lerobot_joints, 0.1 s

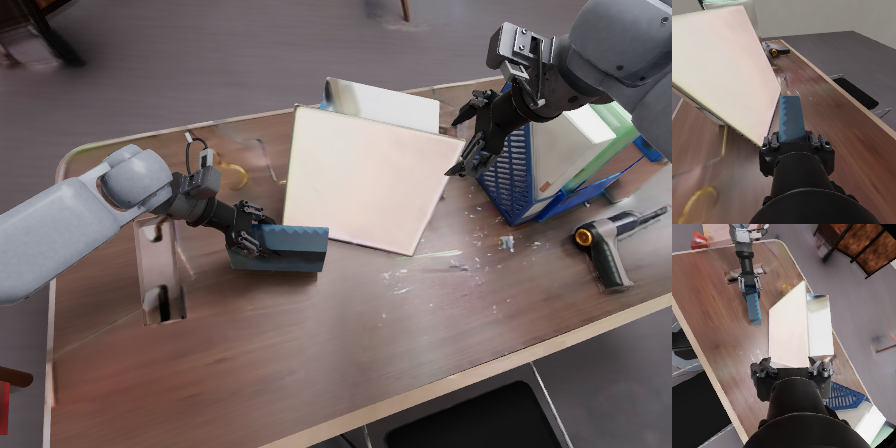R joints 95 56 -128 85 69 -22 -64, 547 -259 377, 30 17 -94, 94 -23 26, 89. L joints -17 -43 57 -86 -44 19 55, 501 23 124, -3 -71 -71, -100 5 0, 55. Camera 152 3 853, 47 -12 -87, -6 -99 11
{"right_j1.pos": 95.3, "right_j2.pos": 56.5, "right_j3.pos": -127.7, "right_j4.pos": 85.0, "right_j5.pos": 68.9, "right_j6.pos": -22.5, "right_j7.pos": -64.2, "right_grip.pos": 99, "left_j1.pos": -16.7, "left_j2.pos": -43.1, "left_j3.pos": 57.3, "left_j4.pos": -86.0, "left_j5.pos": -44.0, "left_j6.pos": 19.3, "left_j7.pos": 55.3, "left_grip.pos": 61}

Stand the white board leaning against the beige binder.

{"right_j1.pos": 95.3, "right_j2.pos": 56.5, "right_j3.pos": -127.7, "right_j4.pos": 85.0, "right_j5.pos": 68.9, "right_j6.pos": -22.5, "right_j7.pos": -64.2, "right_grip.pos": 100, "left_j1.pos": -16.8, "left_j2.pos": -48.5, "left_j3.pos": 57.2, "left_j4.pos": -83.5, "left_j5.pos": -43.6, "left_j6.pos": 20.0, "left_j7.pos": 55.3, "left_grip.pos": 16}
